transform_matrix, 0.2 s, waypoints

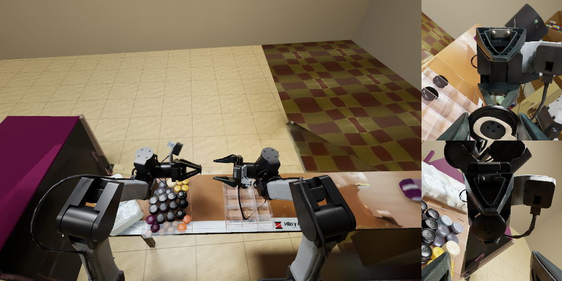R 348 -43 188, 4 100 -1, 70 -3 72, 59. L 355 27 186, 2 -100 0, -70 -2 71, 35. Camera -53 -2 815, 65 -3 -76, -3 -100 1
right matrix: -0.714 0.698 0.044 0.348 0.035 -0.027 0.999 -0.043 0.699 0.715 -0.005 0.188; gripper: 0.059
left matrix: 0.711 -0.703 0.023 0.355 0.016 -0.017 -1.000 0.027 0.703 0.711 -0.001 0.186; gripper: 0.035

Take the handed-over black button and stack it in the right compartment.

right matrix: -0.695 0.719 0.020 0.341 0.017 -0.011 1.000 -0.040 0.719 0.695 -0.005 0.183; gripper: 0.060
left matrix: 0.721 -0.693 -0.012 0.348 -0.011 0.006 -1.000 0.020 0.693 0.721 -0.003 0.187; gripper: 0.031
